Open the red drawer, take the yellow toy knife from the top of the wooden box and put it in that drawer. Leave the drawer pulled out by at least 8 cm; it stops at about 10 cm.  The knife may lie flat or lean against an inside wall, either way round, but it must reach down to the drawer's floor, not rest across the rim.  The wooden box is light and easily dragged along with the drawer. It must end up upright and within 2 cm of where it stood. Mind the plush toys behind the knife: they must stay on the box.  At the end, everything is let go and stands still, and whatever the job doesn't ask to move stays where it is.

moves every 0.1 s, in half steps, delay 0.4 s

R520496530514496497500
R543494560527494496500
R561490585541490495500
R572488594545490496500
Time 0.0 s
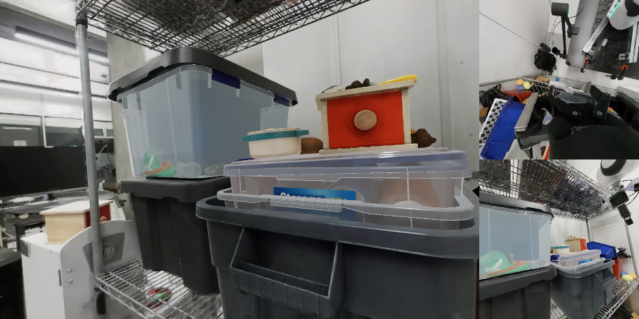C502 R508472286512596474412522542089e405397231

R577484598545488494500
R579482603545488494500
R581482606545488494500
R580482607545488494500
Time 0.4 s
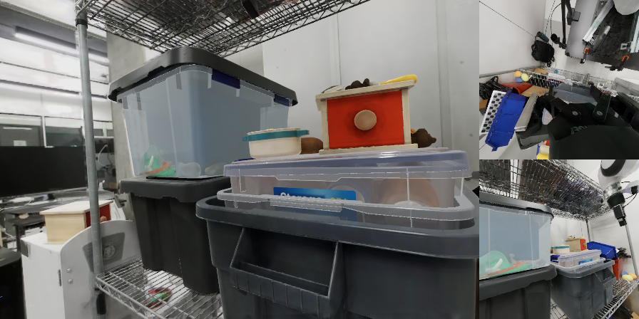C502 R514472296515598491411518542089e406397232

R582480606546488493500
R583480604546488493500
R583480604544486492500
R583480604544486492500
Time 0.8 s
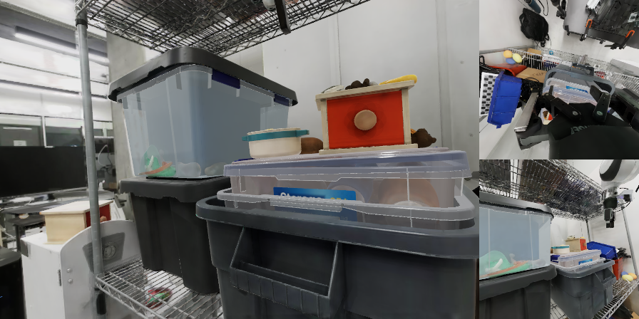C502 R525470312518596519409509541089e412397236

R585480605545488490500
R589480607545488490500
R569484575530492490500
R549488545516494493500
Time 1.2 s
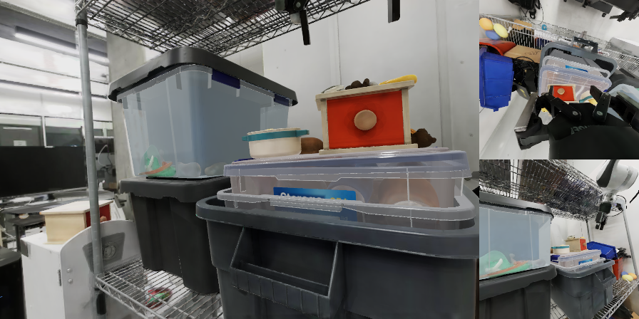C502 R534468325519589541407503538089e418398240

R531488525507496494500
R519484516504498495500
R513484510
R512486507
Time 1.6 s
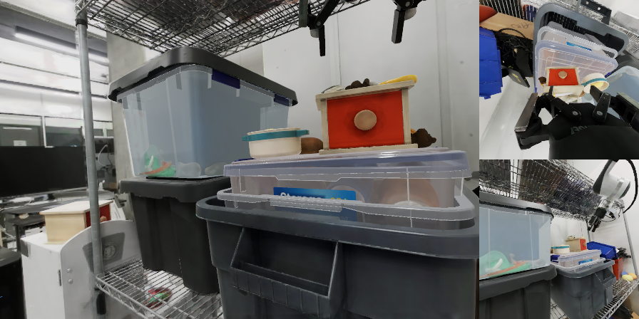C502 R542468337519580556406498534089e423399246

R510492506
R509498504
R506502502
R504502501
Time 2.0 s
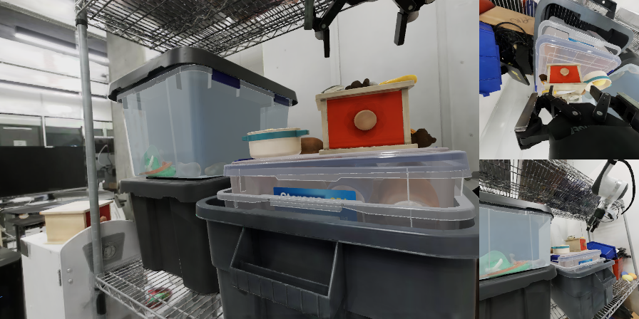C502 R544466338520579558406499534089e425399248

hold
hold
hold
hold
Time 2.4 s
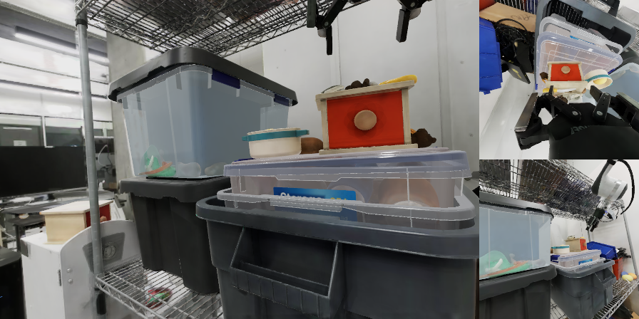C502 R545466338520579558406500533089e425400249

R501528507500500500471
R506558513500500500471
R507574516500502500473
R508592518497502501484
R503590519497502501493
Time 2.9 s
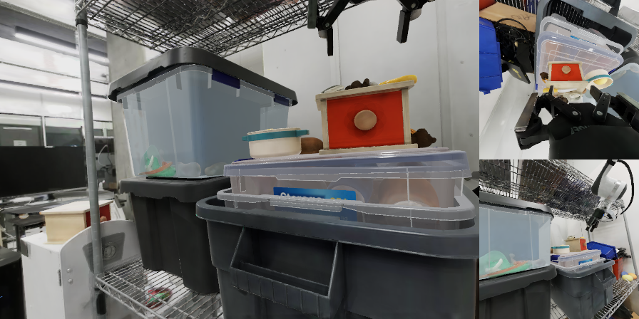C502 R545466339520579558406500533086e426400250

R501580518
R500566515
R499550513
R497538512
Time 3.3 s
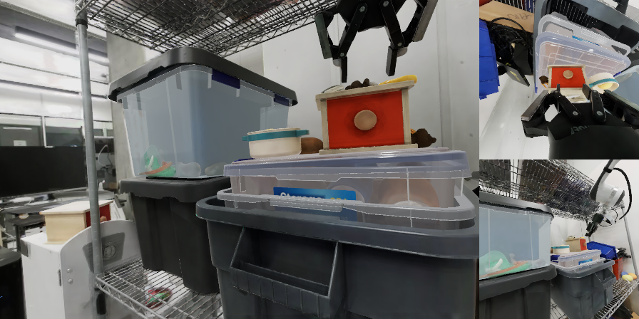C502 R547477342521579558406500534060e429402254

R497528512
R497522512
R498520510
R500518511
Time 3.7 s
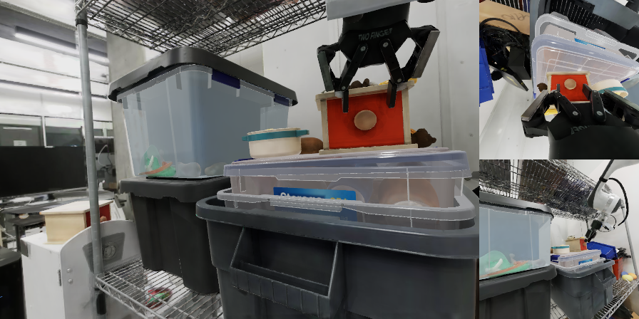C502 R548487345521579557406500534059e432404258

R500518511
R502518512
R501512509
R501506507
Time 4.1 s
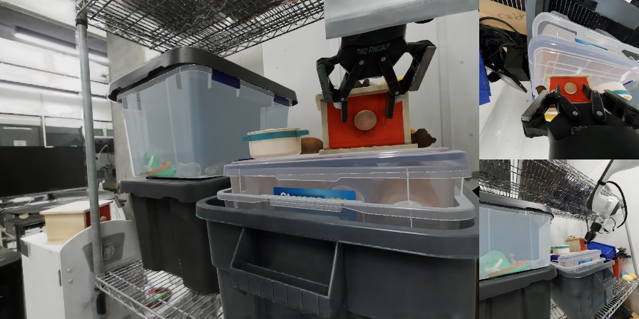C502 R548489346521579557406500534059e433404259

R500502504
hold
hold
hold
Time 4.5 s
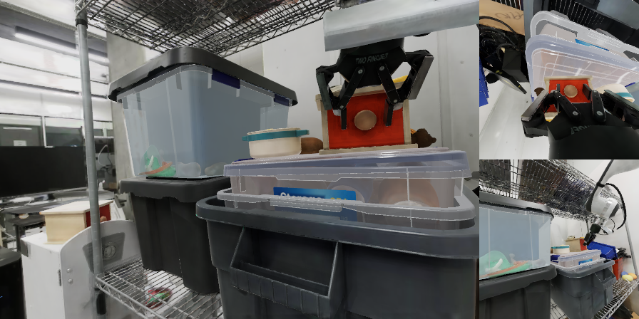C502 R548491347521579557406500534059e434405261

hold
hold
hold
R501502496
R501502496
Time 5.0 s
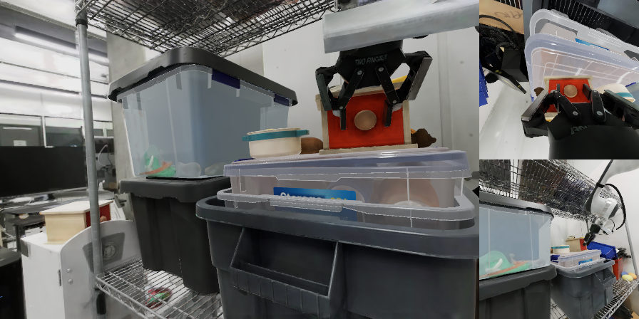C502 R548491348521579558406500534059e434405261

hold
hold
hold
hold
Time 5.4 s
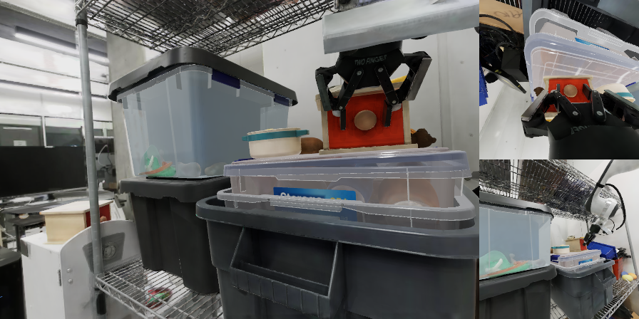C502 R549491347521579558406500534059e434405261

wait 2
R500500500500500500460
R500500500500500500460
R500500500500500500460
R500500500500500500460
R500500500500500500463
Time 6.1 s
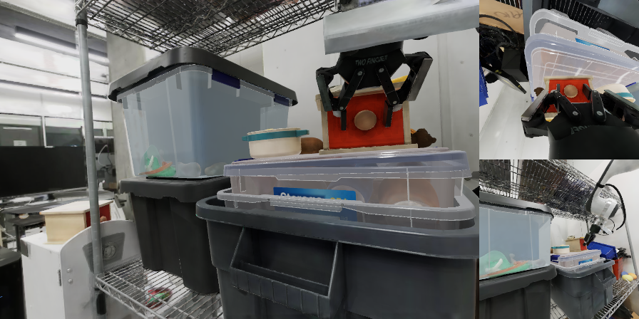C502 R548491347521579558406500534057e434405261

R498500499500500500467
R498500499500500500467
R498500499500500500467
hold
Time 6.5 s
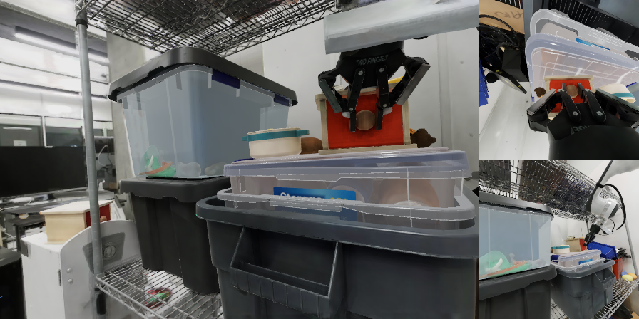C502 R549491347521579558406500534033e434405261

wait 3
R495500491
R490500481
R486500471
R482500458
R478500448
R476502443
R474502440
R474502440
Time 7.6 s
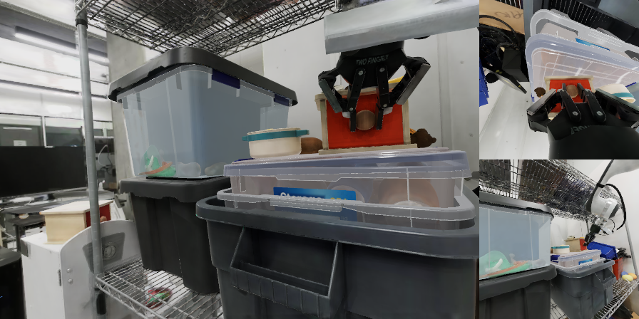C502 R548491346521579558406500534033e434405260

R474502440
R474502440
R474502440
R474502440
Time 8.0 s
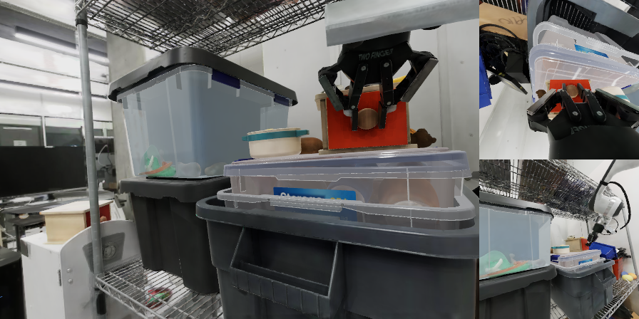C502 R546492341521579558406500534033e432403257

R474502440
R474502440
R474502440
R474502442
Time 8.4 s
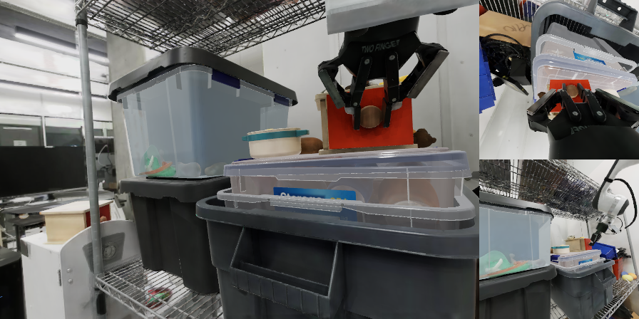C502 R544492335521579558406500534033e429402253

R480500453
R484500465
R486500475
R489500480
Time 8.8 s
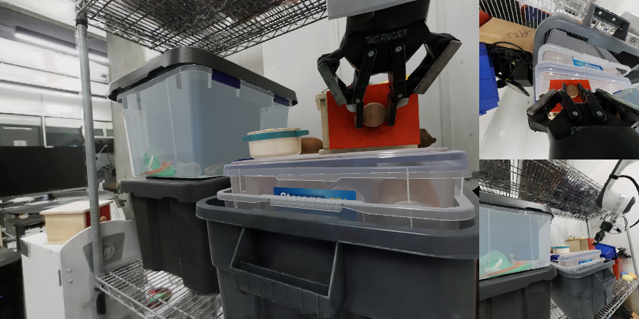C502 R542492329521579558406500534033e427400250

R490500483
R491500484
R492500488
R494500493
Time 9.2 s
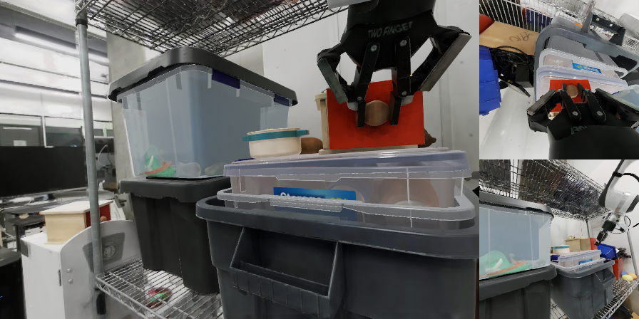C502 R541492327521579558406500534033e425400248

hold
hold
hold
R500500504
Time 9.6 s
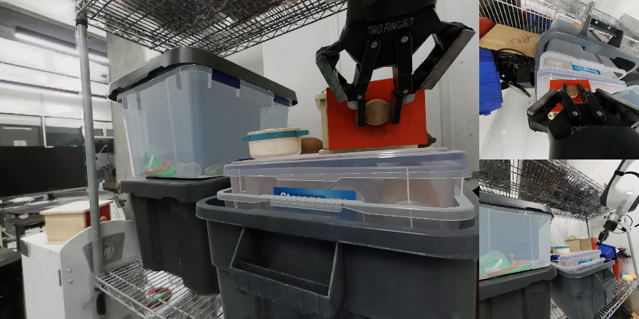C502 R540492324521579558406500535033e424399247

R500500504
R500500504
R500500504
R500500504
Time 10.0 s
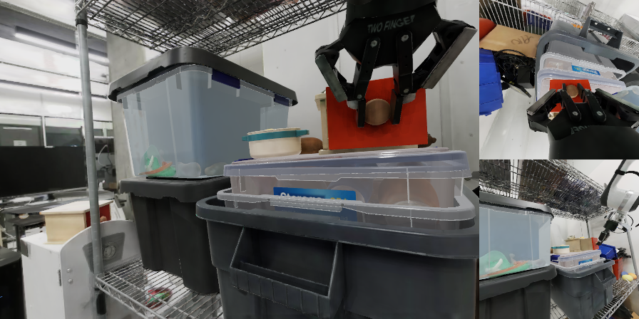C502 R540492324521579558406500535033e424399246

R500500504
R500500504
R500500504500500500514
R500500504500500500513
R500500504500500500513
R503500503500500500507
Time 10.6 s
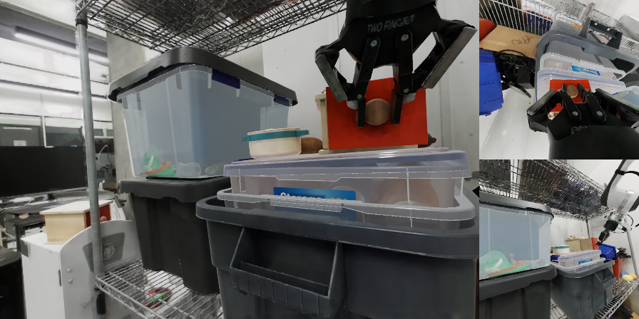C502 R540492324521579558406500535033e424399246

R504500500
R505500498
R505500498
R505500498
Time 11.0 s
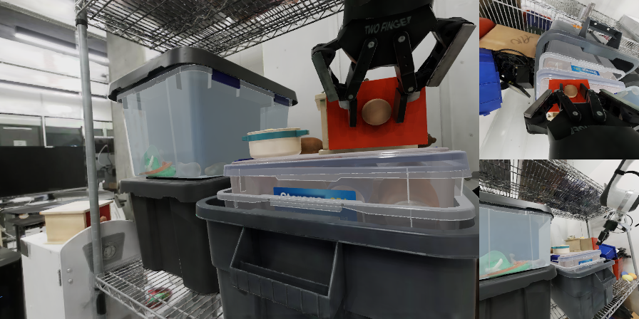C502 R539492325521579558406500534047e424399246

R505500498
R505500498
R505500498
R503458493
R501416487
R500400494502516501500
R496398500506530502500
R493418508507542505500
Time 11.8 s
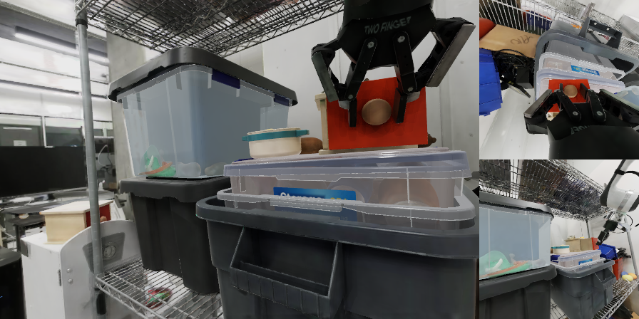C502 R540492324521579557406500535047e423399245

R496436516507548503500
R500456522506552502500
R503470520506552502500
R507478520504552501500
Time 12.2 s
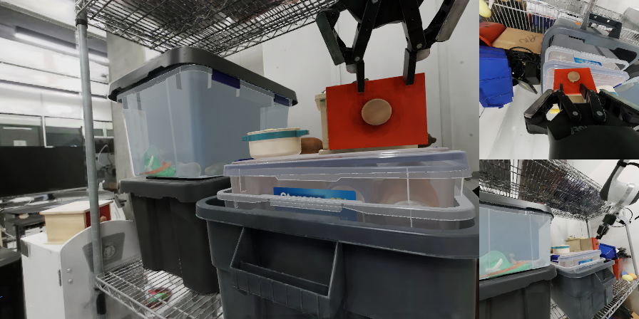C502 R543478324529579554412500547047e421398243

R510480517504552501500
R516484519504554500500
R521488523506554500500
R526492528506554500500
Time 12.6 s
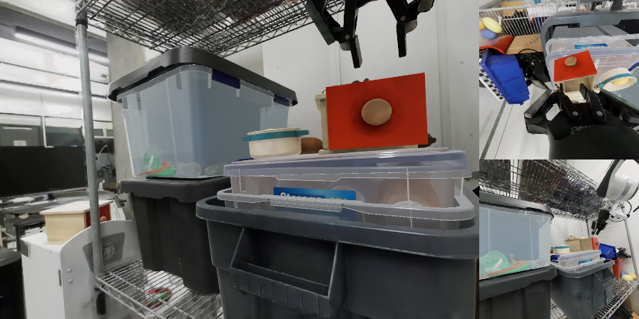C502 R545470329544578545430499571047e418398243

R532494532506554500500
R540494535504554500500
R542496536504556501500
R543498537504556501500
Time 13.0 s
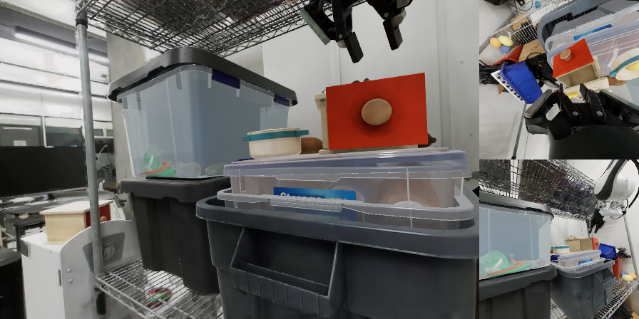C502 R546468332553577534449497586047e418398244

R543496537502556501500
R545498539502556501500
R543498543500556500500
R541498549500556500500
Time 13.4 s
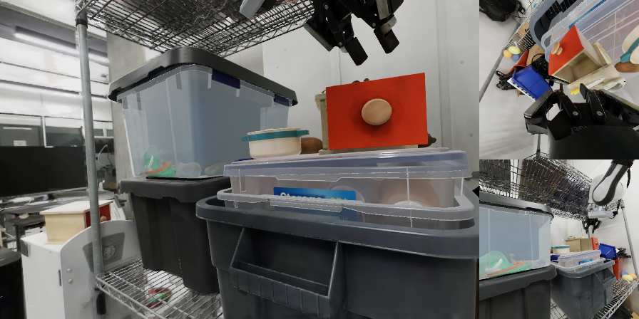C502 R550467338563575519477494597047e423399250

R542500551500558500500
R543500554500558500500
R545502555500556500500
R547502555498556499500
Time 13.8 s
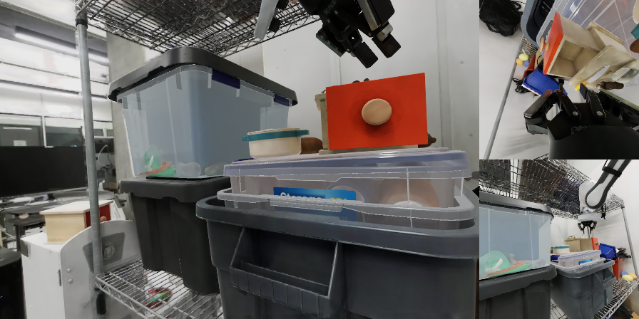C502 R555466342566575505502493600047e429402256

R547502555499556497500
R537502543496540499500
R527502530496524499500
R517502516496512500500
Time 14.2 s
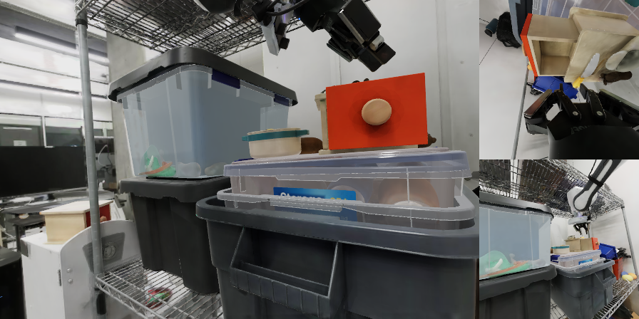C502 R560466349565575485533491594047e437410269

R509498504497508501500
R503494499497504503500
R496496499
R496500500
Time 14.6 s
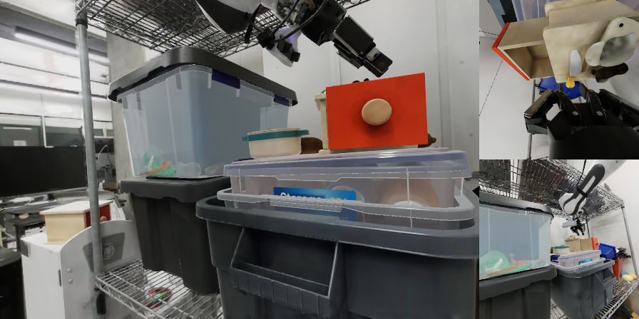C502 R563467353563574477544490589047e442417277

R495504502
R497506503
R497506501
R498504499
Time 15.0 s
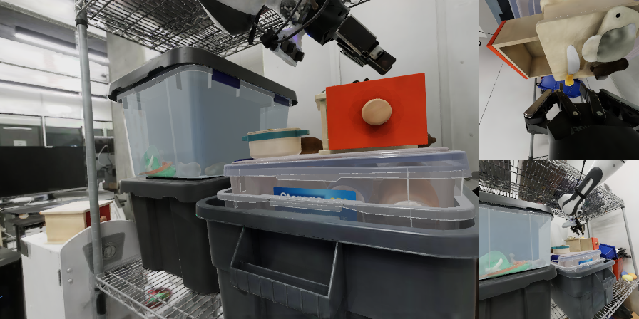C502 R564466353563574475546490588047e443419279

hold
hold
hold
hold
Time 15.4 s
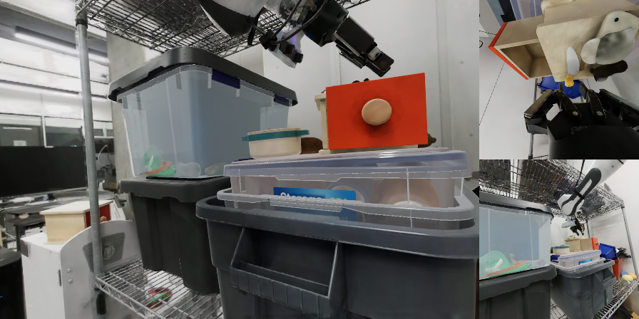C502 R564467353562574475546492589047e444419279

hold
R498508499500500500487
R498516499500500500487
R498522499500500500490
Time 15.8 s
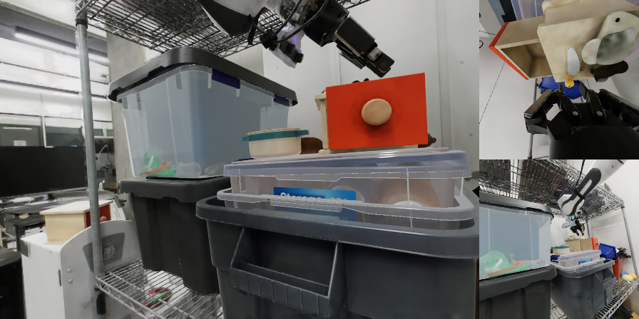C502 R564467353562574475546492589047e444419279

R498526499
R498528499
R500528500
R500528500
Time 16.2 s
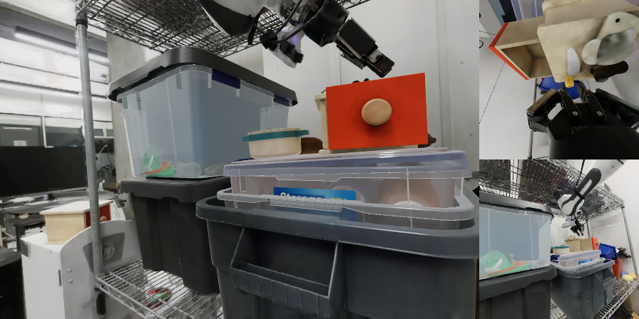C502 R564468353562575475546492589033e444420280

R499522502
R499516502
R501512503504500495500
R501508503504500495500
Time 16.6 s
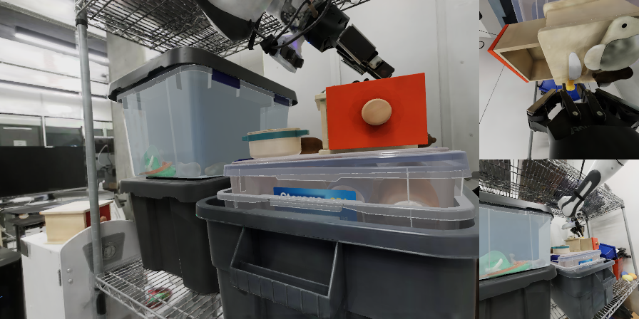C502 R564471353561575474546494589033e444420280

R501508503504498495500
R501508503504498495500
R500506500
R499500497
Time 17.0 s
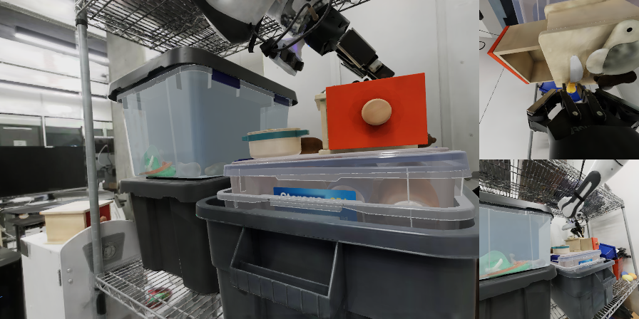C502 R563471353561575473546494589033e444420280

R498498495
R496498494
R496498494
R497498497
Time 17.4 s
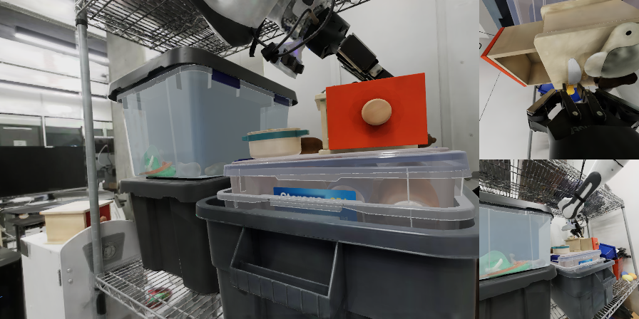C502 R564473354562574475545492589033e444420280

hold
hold
hold
hold
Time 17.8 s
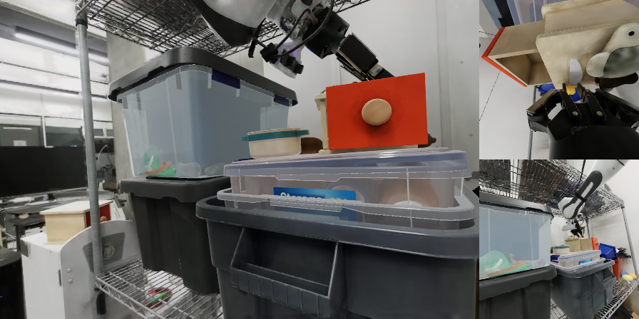C502 R564473353562574475545492589033e444419279

hold
R502498501500500500467
R502498501500500500467
R502498501500500500469
R502498501500500500479
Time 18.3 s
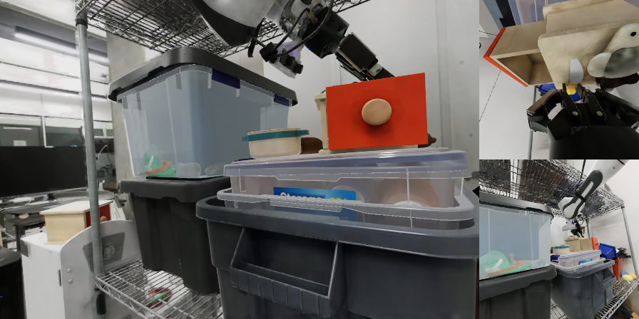C502 R563473353562574475545492589033e443419279

R502498501500500500482
R502498501500500500482
R502498501500500500482
hold
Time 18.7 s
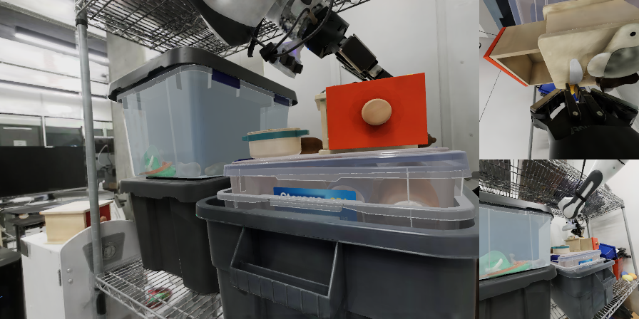C502 R563472353562574475545492589018e443419279

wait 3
R496486490
R491472479
R473472465505496504490
R454480454509490506490
R430498444513482512490
R409514438517476516490
R394524432520474519490
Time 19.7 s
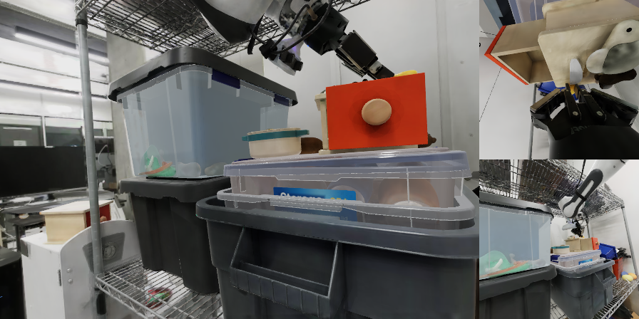C502 R563469353563574476545490589018e442417277

R385526428522474520490
R405524440516480515490
R431520457509486510490
R454518475506492507490
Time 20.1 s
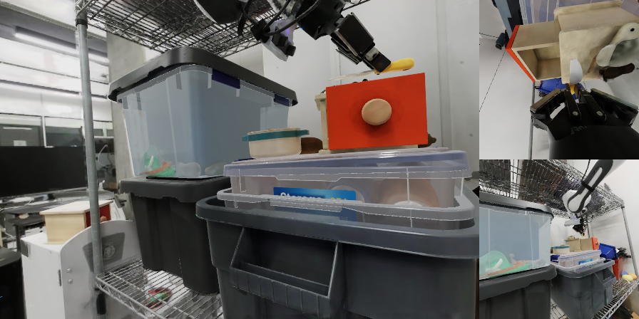C502 R557467347562577487538485591018e435409268

R471518491504494506490
R483516495502496505490
R488514497502498505490
R491508496
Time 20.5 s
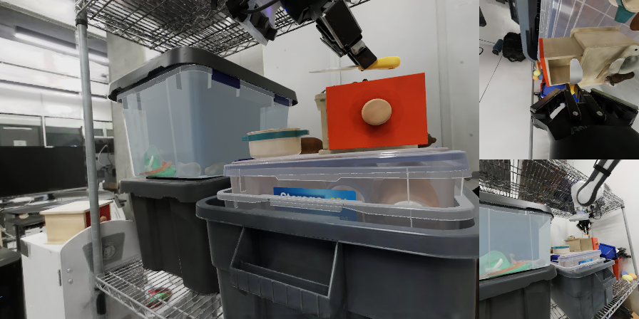C502 R547468340560580495532481593018e428402258

R495502496
R497498497
hold
hold
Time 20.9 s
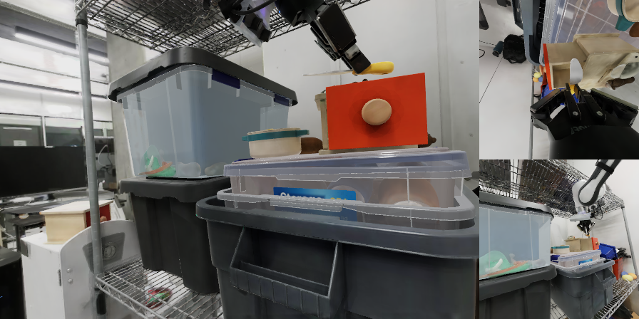C502 R545471340558581497531481593018e426401256

hold
hold
hold
hold
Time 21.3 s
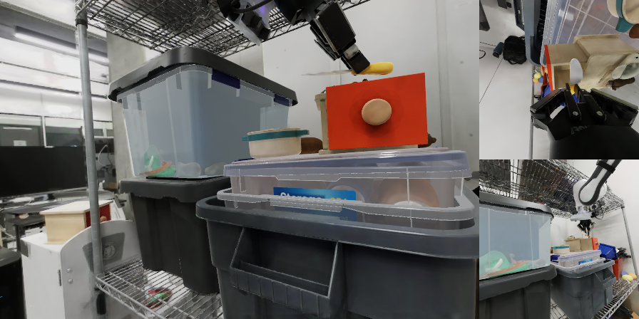C502 R545470340558582497531481593018e426401255

R499518502503496514490
R499534502508492529490
R504544501510490540490
R511548500510488545490
R520546504508482544490
R527544509504476543490
R525530512501480529490
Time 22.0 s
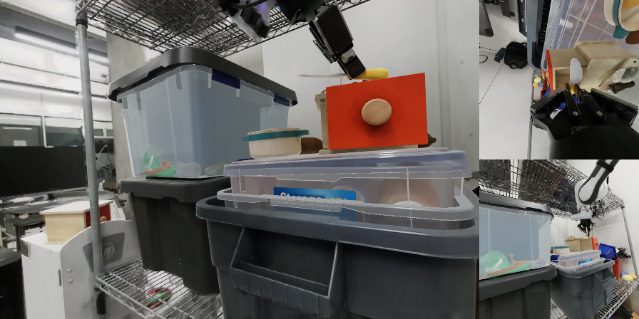C502 R543474339548588503530481593018e427401255

R527526513502480527490
R523522513502480527490
R521520513502480527490
R522512511499486519490
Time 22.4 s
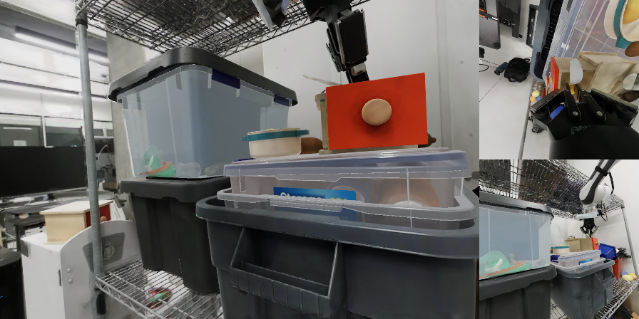C502 R544480338528595512524481595018e432403256

R522512511499486519490
R517514511499486519490
R518516509500484522490
R521518506502484522490
